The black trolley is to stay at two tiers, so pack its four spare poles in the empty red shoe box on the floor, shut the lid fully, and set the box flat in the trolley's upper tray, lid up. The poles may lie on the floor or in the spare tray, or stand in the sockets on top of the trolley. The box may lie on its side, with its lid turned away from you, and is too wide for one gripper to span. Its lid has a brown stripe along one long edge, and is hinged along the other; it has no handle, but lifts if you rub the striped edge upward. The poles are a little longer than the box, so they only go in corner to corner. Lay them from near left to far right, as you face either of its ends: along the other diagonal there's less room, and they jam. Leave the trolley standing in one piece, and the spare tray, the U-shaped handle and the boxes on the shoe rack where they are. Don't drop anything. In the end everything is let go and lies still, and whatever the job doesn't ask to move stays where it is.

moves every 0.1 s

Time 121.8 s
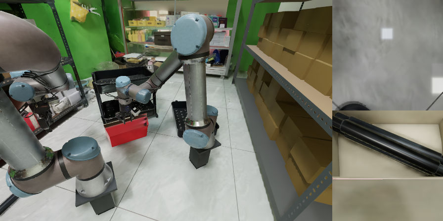C531 R435642451491598518588499547041 L339626413501600500544499410087

R488493521
R488494521
R488495522
R488496522
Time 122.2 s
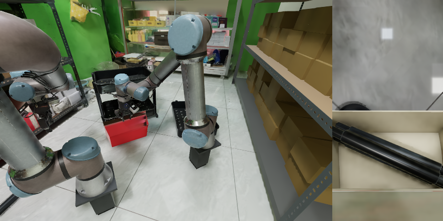C531 R432641456491598518588499547041 L339626413501600500544499410087

R489497522
R489498522
R488499522
R488501522
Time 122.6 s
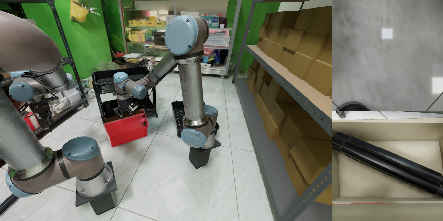C531 R430640461491598518588499547041 L339626413501600500544499410087

R488501522
R488502522
R488503522
R488504522
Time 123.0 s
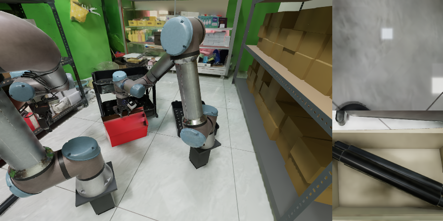C531 R427640466491598518588499547041 L339626413501600500544499410087

R489504522499500500500
R489505522
R489506522498500499500
R489507522
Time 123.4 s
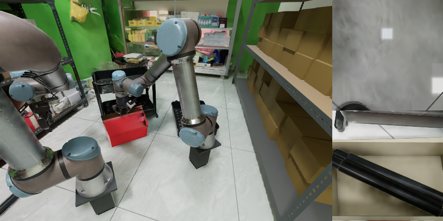C531 R425641472492598517588500547041 L339626413501600500544499410087

R489508521497500499500
R489509521
R489509520497500499500
R489510520
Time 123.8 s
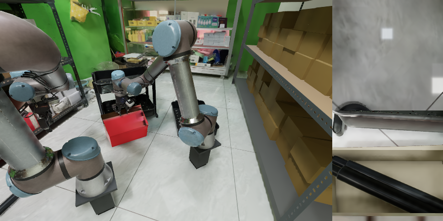C531 R422643476492599515588500547041 L339626413501600500544499410087

R489511520498500499500
R490512519498500499500
R490513519498500499500
R491514518498500499500
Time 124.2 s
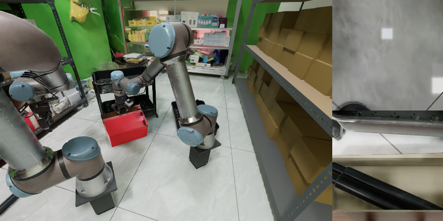C531 R420645480493599513588500547041 L339626413501600500544499410087

R491515518497500498500
R491516518497500498500
R491517517497500498500
R491518516
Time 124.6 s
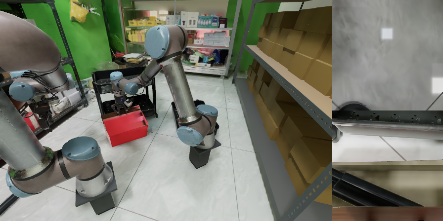C531 R418649484495599511589499547041 L339626413501600500544499410087

R492518516
R492519515498500499500
R492519515
R493520514497500499500
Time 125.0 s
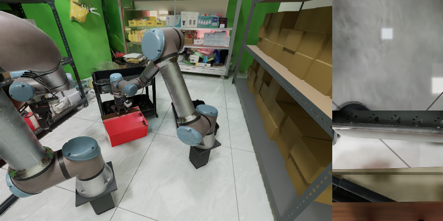C531 R416654488496599509589499546041 L339626413501600500544499410087

R493520513497500499500
R494521512497500499500
R494521511496500498500
R495517509497500499500
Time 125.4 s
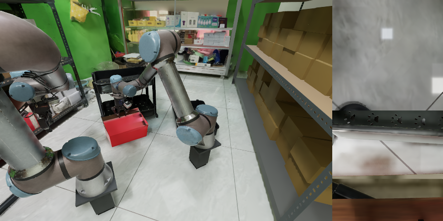C531 R414658491497600507589500546041 L339626413501600500544499410087

R496516508497500498500
R497515507497500498500
R497514506497500498500
R497514506496500498500
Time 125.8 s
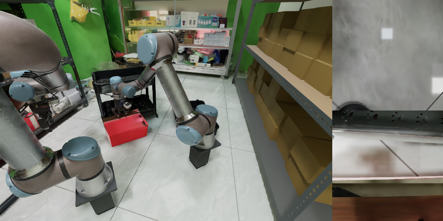C531 R414662492498600504589499546041 L339626413501600500544499410087

R497514505496500498500
R498514505496500498500
R498513504496500498500
R498512504496500498500
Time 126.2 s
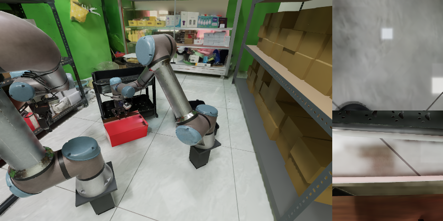C531 R413664493500600501589499546041 L339626413501600500544499410087

R498511503496500498500
R499510503496500498500
R499509503496500499500
R499508502496500499500
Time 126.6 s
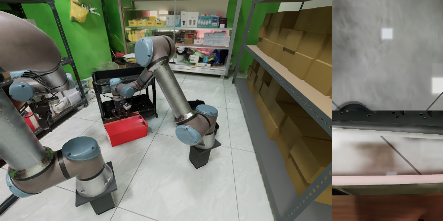C531 R413667494502600498589499546041 L339626413501600500544499410087

R499508502497500499500
R499507502
R499506502498500499500
R499506502498500499500
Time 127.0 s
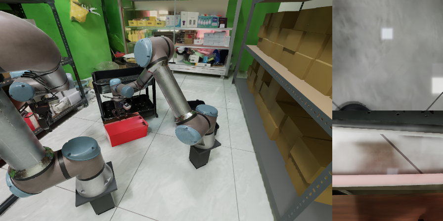C531 R413668494502600496589500546041 L339626413501600500544499410087

R499505502497500499500
R499505502
R500505502497500499500
R500505501
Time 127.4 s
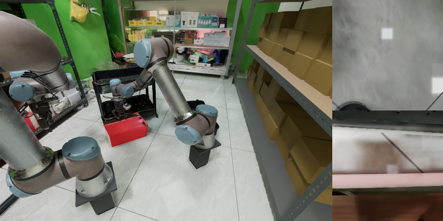C531 R413669494503600494589500546041 L339626413501600500544499410087

R500505501498500499500
R499506501498500499500
R499506502498500498500
R499506502
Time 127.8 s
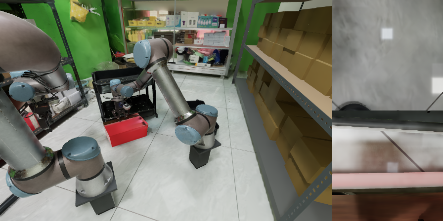C531 R413670494504600492589500546041 L339626413501600500544499410087

R499505502498500499500
R500504502
R500503501
R500503501
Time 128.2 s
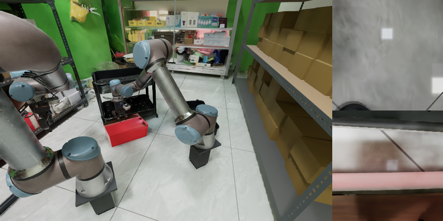C531 R413671495505599491589500546041 L339626413501600500544499410087

R500502501
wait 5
R500502500
R500504500
R500507500
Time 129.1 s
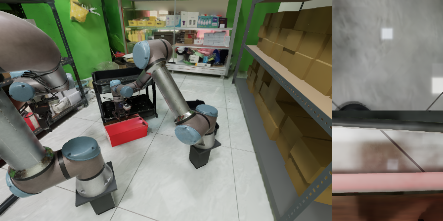C531 R413672495505599490589500546041 L339626413501600500544499410087

R500508500
R500507500
R500505499
R501498499
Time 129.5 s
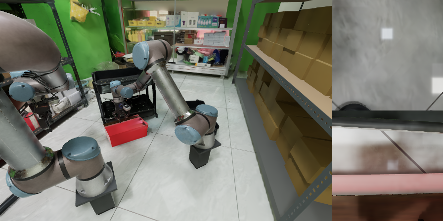C531 R412673495505599490589500546041 L339626413501600500544499410087

R501491498
R502485496
R503480494
R502482495
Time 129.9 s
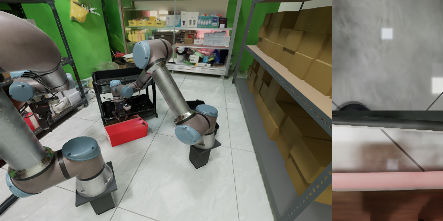C531 R413671494505599490589500546041 L339626413501600500544499410087

R502487496
R501492497
R501495498
R500496499
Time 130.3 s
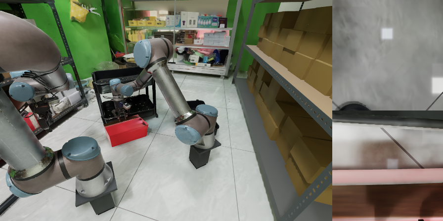C531 R413669494505599490589500546041 L339626413501600500544499410087

R500497499
hold
hold
hold
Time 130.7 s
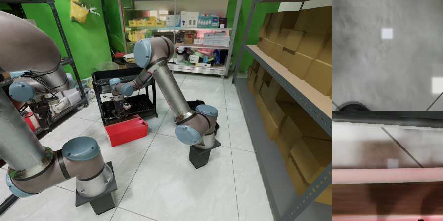C531 R413668493505599490589500546041 L339626413501600500544499410087

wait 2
R500501501499499500500
R501501501499497501500
R502501501499494502500
R503501501498490504500
R504501501498486506500
